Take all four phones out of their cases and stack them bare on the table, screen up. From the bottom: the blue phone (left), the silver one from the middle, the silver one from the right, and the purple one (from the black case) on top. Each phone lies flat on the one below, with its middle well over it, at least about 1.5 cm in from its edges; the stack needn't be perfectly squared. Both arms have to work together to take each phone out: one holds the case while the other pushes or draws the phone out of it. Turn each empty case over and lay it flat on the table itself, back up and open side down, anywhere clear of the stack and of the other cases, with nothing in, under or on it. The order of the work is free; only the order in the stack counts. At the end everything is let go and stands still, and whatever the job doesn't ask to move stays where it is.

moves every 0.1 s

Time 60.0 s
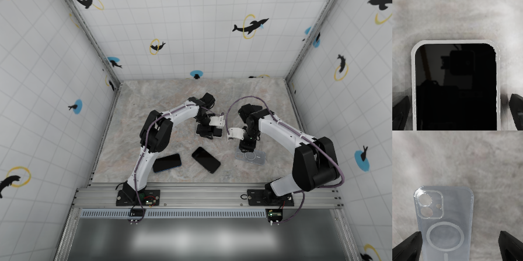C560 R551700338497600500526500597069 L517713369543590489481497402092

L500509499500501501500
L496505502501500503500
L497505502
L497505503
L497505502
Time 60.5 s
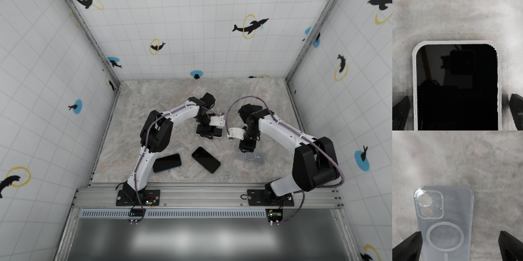C560 R551700338497600500526500597069 L517713369543590489481497402092

L497505502
L497505502
L497505502
L497505502
L497505502
L497505502
L497505501
L497505501
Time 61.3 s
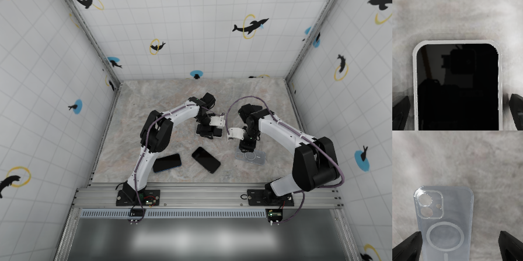C560 R551700338497600500526500597069 L517713369542590490481498402092

L498505501
L498505501
R496497503504503505500 L502495503502501497460
R492495506508507511500 L506485506503501494460
R489490507514509516500 L505485505502501493460
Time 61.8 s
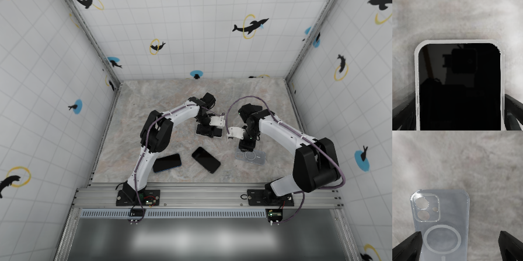C560 R550700339494600505527497596069 L517713369542590491481499402075

R487485505517511519500 L506485504502501494460
R486482506518511521500 L506485502501501494460
R486481508519511522500 L505485501501501494490
R486481509518510523500 L506471501501500493490
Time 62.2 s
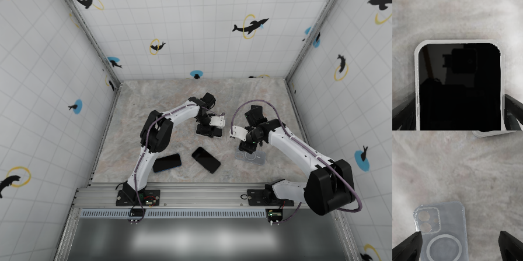C560 R548695339480595523537485592069 L517713369542590491481499402075

R486480508518509524500 L507457501502500493490
R485478509519508524500 L509445503501497487490
R484476509519507525500 L511435506502493481490
R484474509519506525500 L511429503502490473490
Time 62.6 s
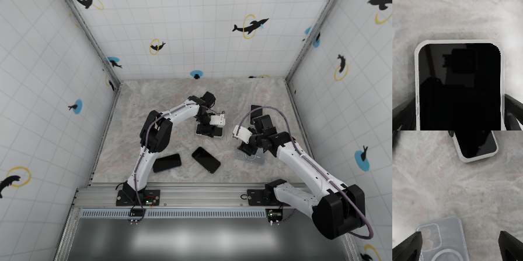C560 R545691339467586538545479587069 L517711369543590489483496402075

R485472510520505526500 L509421500503488468490
R488477509515503520500 L512427504506491470490
R487476508515502520500 L514426504507492468490
R486473508516502522500 L513428501507492466490
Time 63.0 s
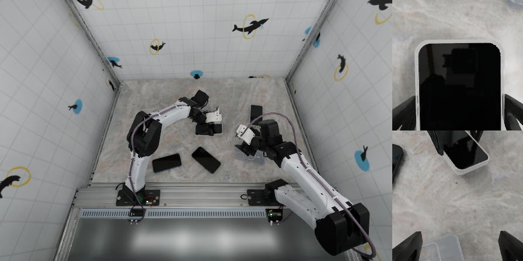C560 R543686340455573551553475581069 L516701366557582493494496400075

R486471505518501524500 L506427493505493464490
R486465505520500526500 L505421493506493462490
R488469506516499521500 L510424501509496466490
R488468505516498521500 L510422499510498466490
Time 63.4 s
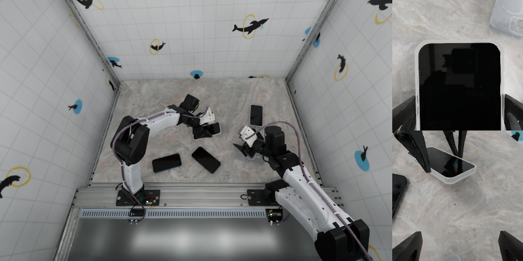C560 R540681340444556561559475577069 L513695361571570497504492400075

R487466503517497523500 L507422495510499464490
R486463500518495525500 L500421486509500462490
R489466500515495520500 L501426492510502468490
R488462500515494521500 L502420492512503467490
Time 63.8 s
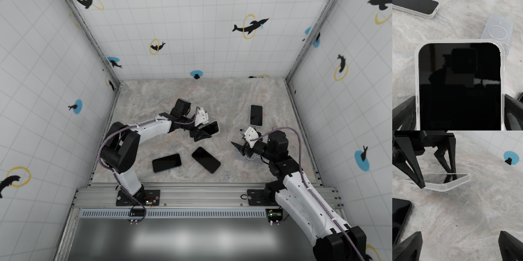C560 R537674340434537565562479575069 L511686357585553502509489401075

R486465499513492522500 L500418487514505465490
R489473498511493518500 L498429486513505471490
R488472497510492519500 L495425483513507469490
R486466495510489520500 L493421480515509468490
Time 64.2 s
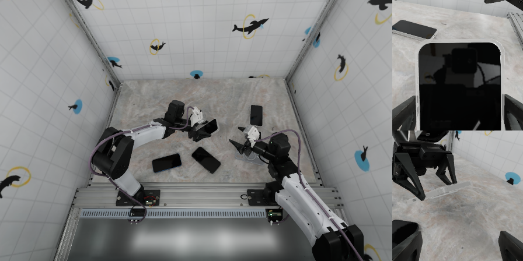C560 R534669340426521563561484577069 L510679353593537502508487401075

R490473495508490516500 L492430481514508472490
R489470493508488517500 L490426476516510471490
R488468491508486518500 L488424472518513471490
R490473491507488514500 L488433475517512475490
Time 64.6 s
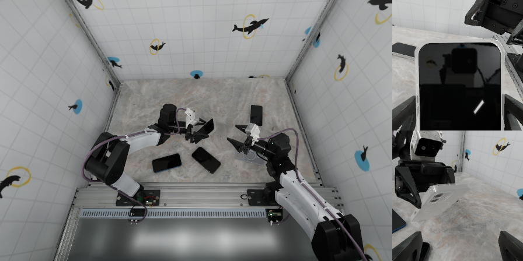C560 R530663339418509556555492583069 L507671349598520499502486401075

R489472489507486514500 L485431471518513475490
R488465489508483514500 L483432468520515476490
R485457490510479516500 L478433462521516477490
R485460490508478514500 L480438466522515480490
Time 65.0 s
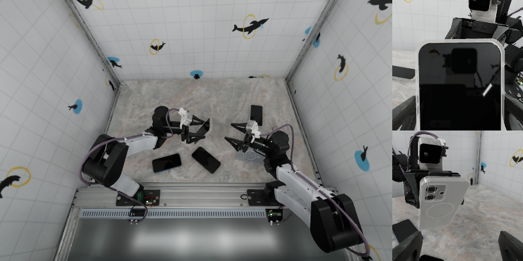C560 R527659338411500545545498589069 L505664344600506492493489401075

R485457489510477513500 L482445469521513483490
R483457487513477510500 L486456476519508488490
R480463488512477508500 L488467482516505491490
R480472494511485506500 L490472486514502493490
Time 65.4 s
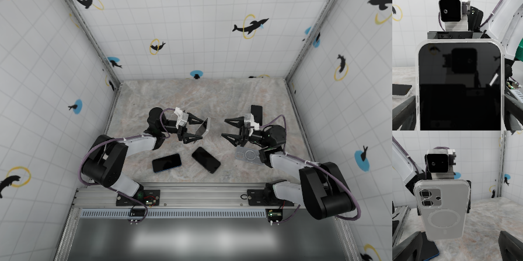C560 R522653339404491527527503596069 L503657340599498485484496401075

R482479498510493504500 L490474488513502494490
R488483501509499504500 L490475489513501494490
R492487504507501503500 L493478490510502495490
R494491506505502502500 L495481491509502496490
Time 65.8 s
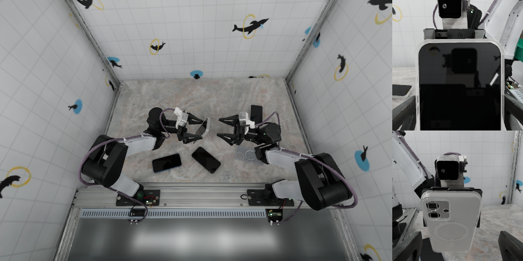C560 R516651338402488518518501598069 L502657340599498484484496401075

R494491505504502501500 L497483492507502496490
R494493504504502501500 L499485492506502497490
R496495505502502501500 L499486493506502497490
R500497503501502500500 L498486494506502497490
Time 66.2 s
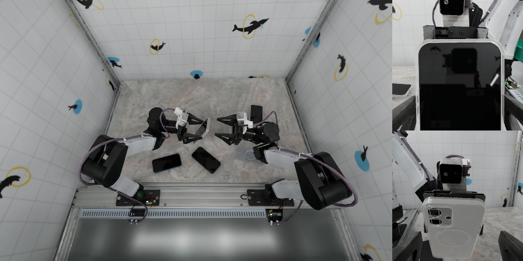C560 R514650338402488517517499599069 L502657340599498484484494401075

R503498501500501500500 L498485494507501497490
R503498500 L498485494507501496490
R503497499 L498484494508501496490
R503497499 L498483494508502496490
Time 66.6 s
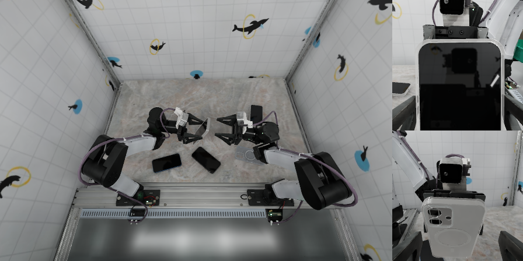C560 R514650338402488517517500599069 L502658340599498484484493402075

R503497499 L498483493508502496490
R503497499 L498483493508502496490
R503497499 L498483494508502496490
R503497499 L498483494508501496490
R503497499 L498483494508501496490
R502497499 L498483494508502496490
R503497499 L498483494508502496490
R503497499 L498483494508502496490
R503497499 L498483494508501496490
R502497499 L498483494508501496490
R503497499 L498483494508502496490
R497495502501502500500 L498483493508502496490
R492492505502503499500 L498483494508502496490
R488489506503504499500 L498483494508501496490
R487485506505503499500 L498483494508501496490
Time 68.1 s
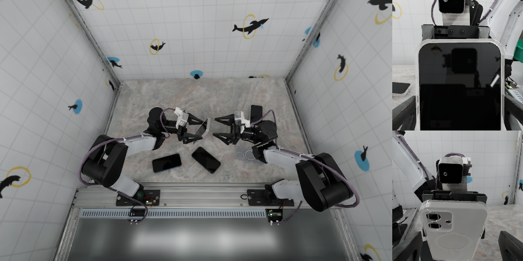C560 R511649338402489517517501599069 L502658340599498484484493402075

R491488506504504500500 L498483494508501496490
R493489505504503500500 L498483494508502496490
R493489503504502501500 L498483493508502496490
R495488502505502501500 L498484494508502496490
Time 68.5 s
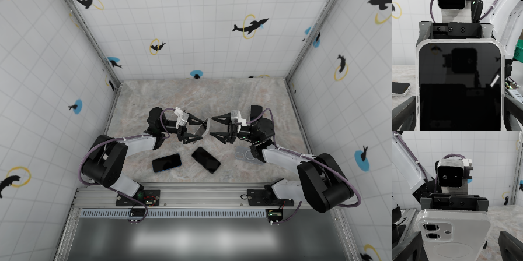C560 R509649339402490517517500599069 L502658340599498484484493402075

R498488501505502501500 L498484494508501496490
R501493502503502501500 L498484494508501496490
R501496501503501501500 L498484494508501496490
R502497501502500501500 L498484494508501496490
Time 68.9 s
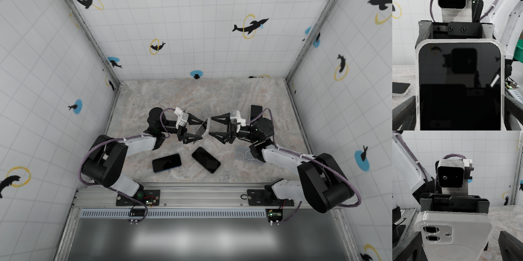C560 R508649339402491517517500599069 L502658340599498484484493402075

R502497501 L498484494508501496490
R501497501 L498484494508501496490
R501497500 L498485494507501496490
R501497500 L498488495506501497490
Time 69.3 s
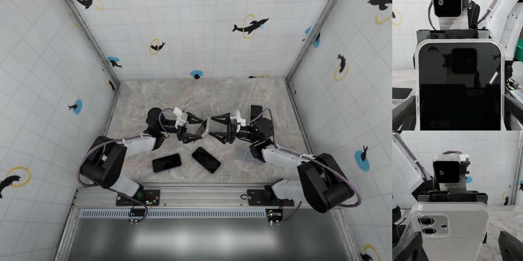C560 R508649339402491517517500599069 L502655340599496484484499401075

R501497500 L499493497503501499490
R501497499 L499498498
R501497500 L499499499
R500497500
R500497499
R500497499
R501497500
R501497500
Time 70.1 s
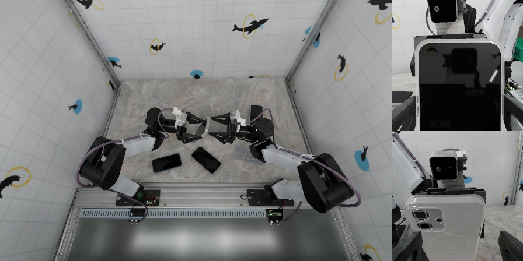C560 R508649339402491517517500599069 L502653339598496483483501401075

R501497500
R501497499
R501497499
R500497499
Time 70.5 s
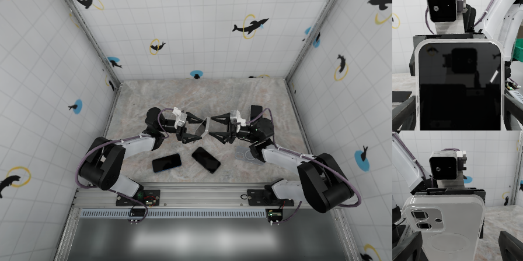C560 R508648339402491517517500599069 L502654339598496483483500402075

R500497499
R500497499
R500497500
R501497500
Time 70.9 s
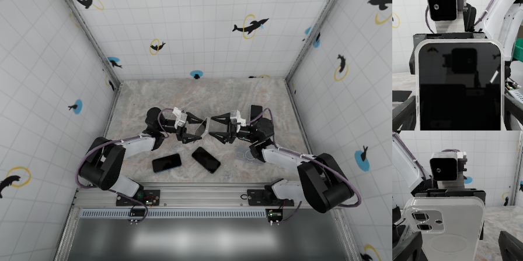C560 R508648339402490517517499599069 L502654339598496483483500402075

R500498500
R500498499
hold
hold
R497493502504501502500
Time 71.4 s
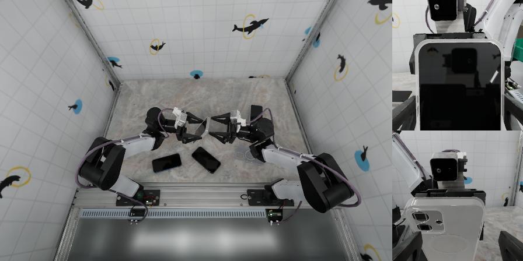C560 R508648339402490517517499599069 L502654339598496483483500402075

R494488504507502503500
R492488504507502503500
R491487504507503503500
R494489503506503502500
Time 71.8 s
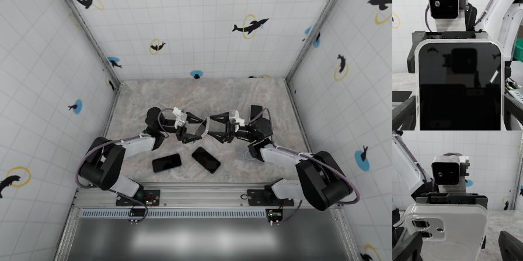C560 R506647338402488516517497599069 L502654339598496483483500402075

R497491504505503502500
R500496504502502501500
R500499503500502500500
R501502503498501499500
R501503503
R501502502
R500502501
R500502501
R500502502
R500502502
R500502501
R500502501
R500502501
R500502502
R500502502
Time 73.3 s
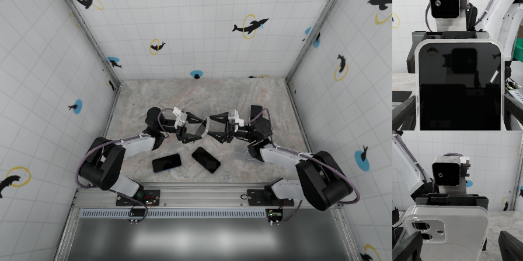C560 R506647338402488516517496599069 L502654339598496483483500402075

R500502501
hold
hold
R496500505499502499500
R492500508500503499500
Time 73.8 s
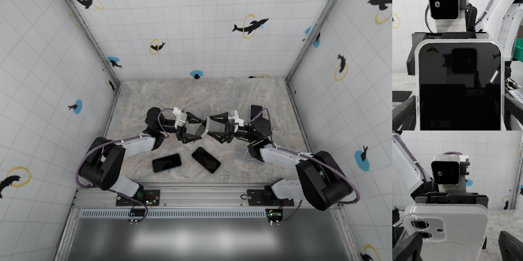C560 R506647339402489517517497599069 L502654339598496483483500402075

R489498509500503500500
R487498509501503500500
R486499509500503500500
R485499509500503499500
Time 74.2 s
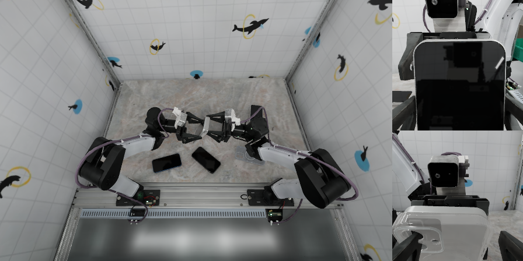C560 R503647339402489517517497598069 L502654339598496483483500402075

R485498509500503499500
R484498509
R487499508
R488500507
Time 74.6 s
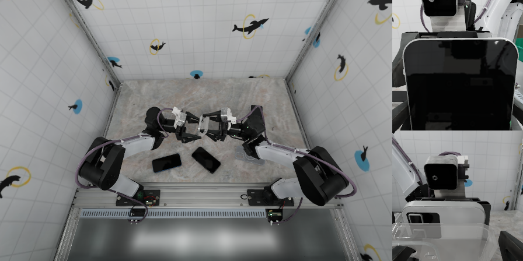C560 R499646340402490517517497598069 L501654339598496482482501402075

R490499506
R490499505
R490499505
R493499503500501500500
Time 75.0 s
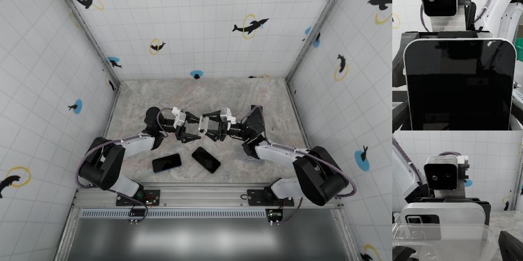C560 R499646340402490517517497598069 L501654339598496482482501402075

R496500502 L502500499
R497500500500500501500 L502500500
R497500501 L502500499
R497500500 L502500499
R497500500 L502500499
R497500500 L502500499
R497500500 L502500499
R497500501 L502500500
R497500501 L502500500
R497500500 L502500500
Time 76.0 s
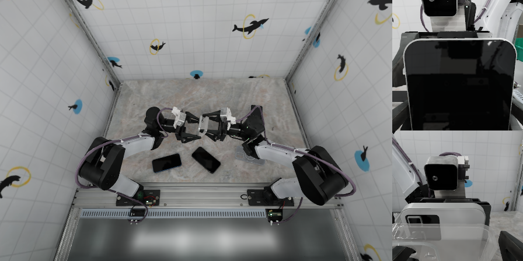C560 R499646340402489517517497598069 L501654339598496482482501402075

R498500501 L502500500
R498500501 L502500500
R498500501 L502500500
R498500501 L502500500
R497500500
R499500501500500500460
R500500501500500500460
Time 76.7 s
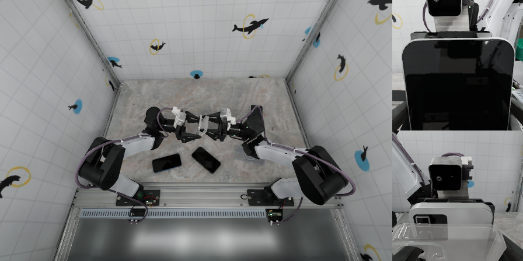C560 R499646340402489515516497599057 L501653340599496484484501401075

R500500503500502500460 L501501497
R500500503500502500460 L501501498
R500501502500501500460 L501501499
R500501502500501500460 L501501499
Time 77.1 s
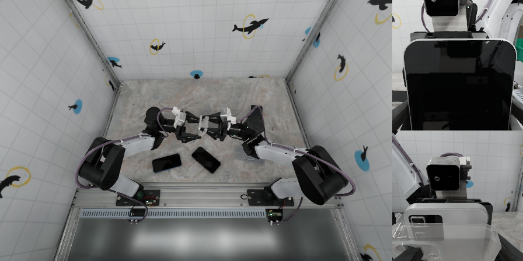C560 R499646340402489516516497599052 L501653339598496483483500401075

R500501502500501500460 L501501499
L501501499
L501501499
L501501499
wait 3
L501501499
hold
L501508502496499502514
L500516505492498503514
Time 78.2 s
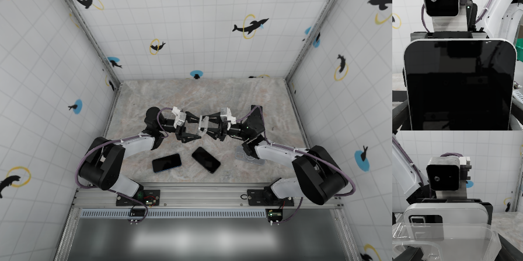C560 R499646340402489516516497599052 L502653339598496483483500402081

L498515504493499503513
R501497500 L491515507493499503500
R501497499 L485512506495500502500
R501497499 L480510504495500502500
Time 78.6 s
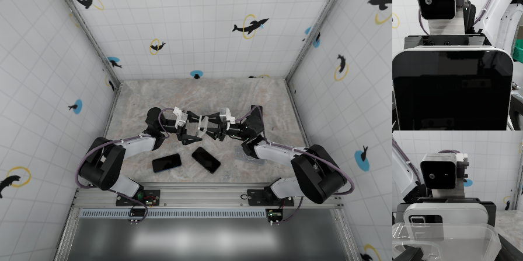C560 R499647341402490517517498599052 L503653338598496482482499402087

R501497499 L481509503496500502500
R501497499 L480510503496500502500
R501497499 L480510501495500502500
R501497499 L481510501495500502500
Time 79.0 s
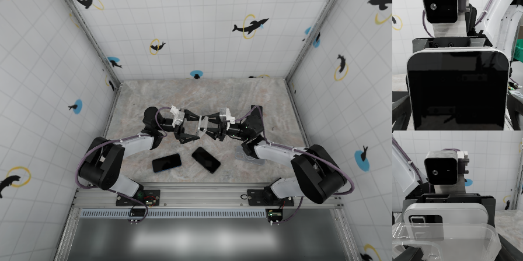C560 R499647341402490517517498598052 L500652340599496483483501401087

R501496499 L484511500494500503500
R501497499 L487512500494500503500
R501497499 L490507500497500502500
R501497499 L493503500500501501500
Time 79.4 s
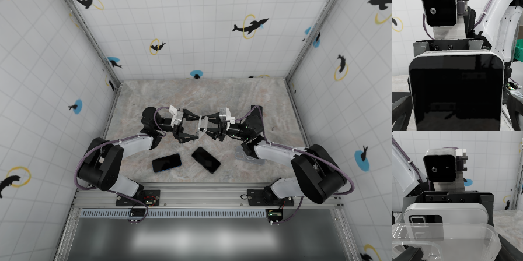C560 R499647341402490517517498598052 L499652340598495483483502401087

R501497499 L493504501
R501496499 L492504501
R501496499 L492504502
R501497499 L492504502
R501497499 L492504502
R501497499 L492505502
R501496499 L492504502
R501497499 L493504501
R501497499 L493504501
R501497499 L493504501
R501497499 L493504501
R501497499 L493504501
R501497499 L494504501
R501497499 L496504501
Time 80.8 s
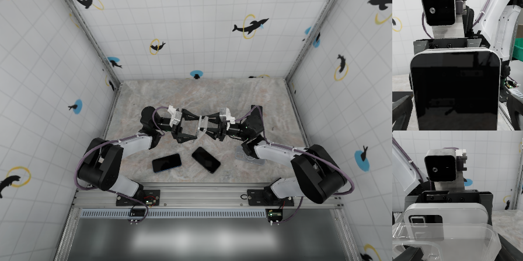C560 R499647341402490517517498599052 L497652340598496482482503402088

R501497499 L498503500
R501497499 L499503501
R501497499 L499503501
R501497499 L499503501
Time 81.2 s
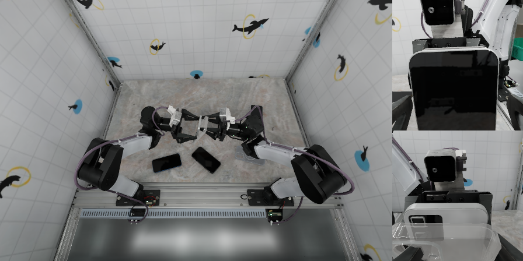C560 R499647341402490517517498598052 L497652340598496482482503402088

R501497499 L499503501
L499503502
L499503501
L499503501
L499503501
L499503501
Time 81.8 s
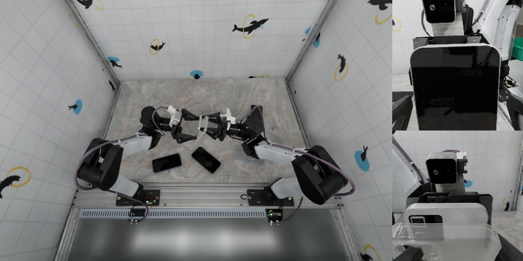C560 R499646340402489517517497598052 L497652340598496482482503402088

L500503501498499501467
L500503501497500501467
L500503500497500501483
L500503500497500501485
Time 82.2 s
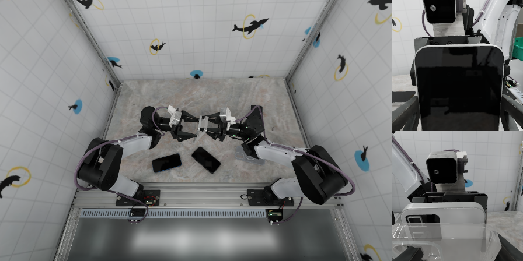C560 R499646340402489517517497599052 L497652340598496482482503402071

L500503500497500501485
L500503500497500501484
L500503500497500501490
L500503500497500501490
L500503500497500501490
L500503500497500501490
L500503500497500501490
L500503500
L500503500
L500503500
L500503500
R503510498497498498490 L496497500
R507519495494497497490 L492491500499499500490
R514521492495496497490 L489494505497495501490
R521521492496497498490 L488498509495490501490
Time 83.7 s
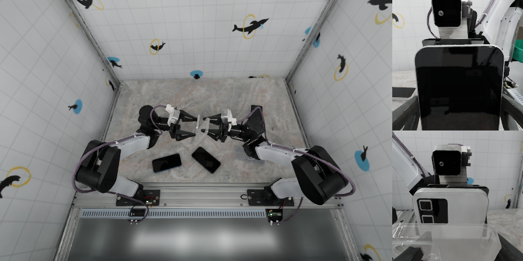C560 R501649340402491516517498599052 L495651341599497485484498401071

R524528495495500495490 L488506505496486502490
R525535498493503493490 L487513504497482503490
R518531498493502493490 L491509505500484502490
R513535506492507489490 L489512505502482504490
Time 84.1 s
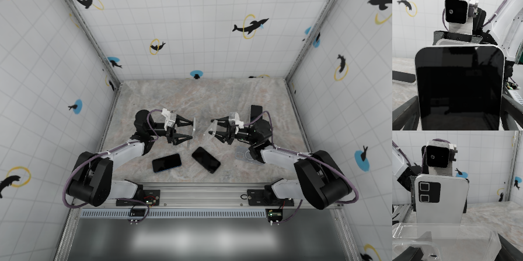C560 R508653340402493521521498598052 L491655339600500495495489401071

R511540512490512485490 L486516504502480507490
R509541516491515480490 L481522500503477510490
R507542518492517476490 L479523499504477512490
R507544518492515473490 L478528500505477514490
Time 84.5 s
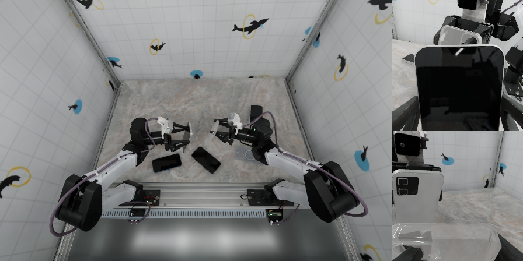C560 R510658344406506534534494594052 L485661336598509515516487402071

R507542517492513472490 L477532500505478516490
R508542514492510472490 L478534498506481519490
R509543511492508471490 L481533494507484520490
R509546508490506470490 L481532494507487522490
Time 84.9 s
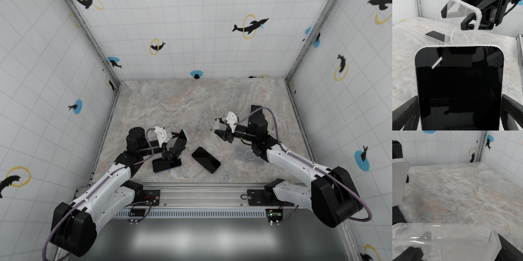C560 R512665349415528544542487590052 L478671333591526533536492407071

R509548507489504469490 L480533493506489524490
R509547505488502468490 L480526497506491524490
R510548504487500468490 L481518499507493524490
R511546501487498468490 L482518500503496525490
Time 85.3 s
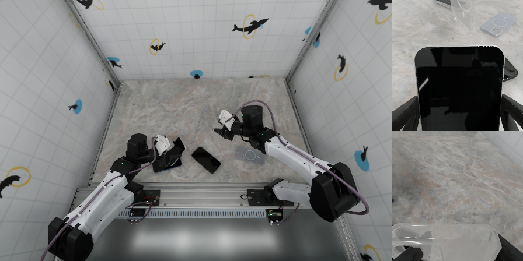C560 R513670353425547547542479588052 L473681330580544540545499410071

R512544498487497469490 L484517501501498525490
R512542496486496469490 L486513502500500524490
R512541495486495470490 L487513500499502524490
R513540494485493470490 L487513500497504523490
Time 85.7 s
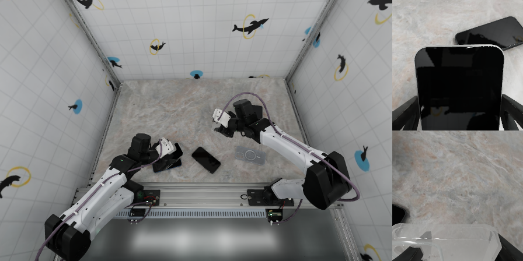C560 R515677357441569542534473590052 L467690326564568535545504411071

R514539492485492470490 L488510501497505523490
R514538491484491470490 L489508501496507522490
R514537489483491470490 L490507501496508521490
R515536488483490471490 L490507500495509521490
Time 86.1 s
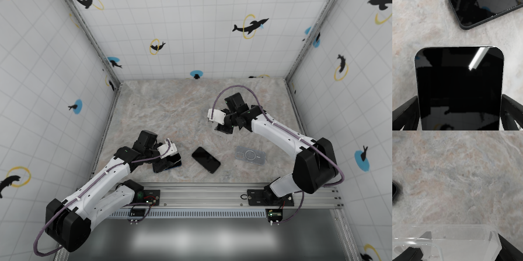C560 R517682360457583534521472594052 L462696324548585523541502409071

R517536487482490471490 L490508499493510521490
R518535485481489471490 L491507500493511520490
R518534485480488471490 L491507501492511520490
R518533483480487471490 L493509502493511518490
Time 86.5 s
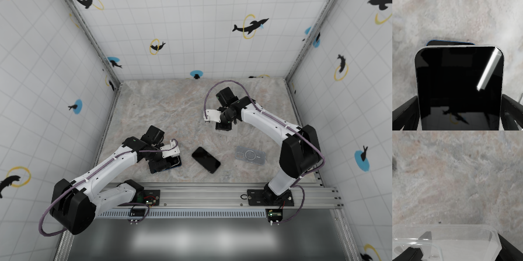C560 R518687362474593525507476597052 L459699322531595508534498406071

R520532482479487471490 L496510504495511516490
R521531481478486471490 L499520506498509511490
R522530480478486471490 L501529507500507506490
R522529479477485471490 L502530506502505503490
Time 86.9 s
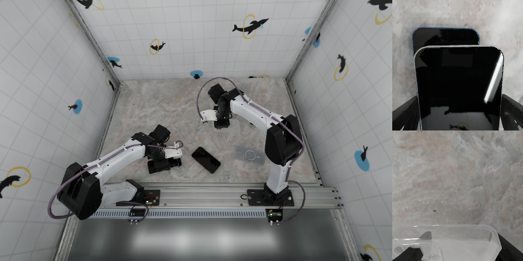C560 R520691365492598515491484598052 L457706321520598500529494404071

R523528478476485471490 L502529505503505502490
R522527480477485472490 L504520506503504501490
R521527481477485473490 L505514507503504500490
R518531482480488478490 L505510507503504500490
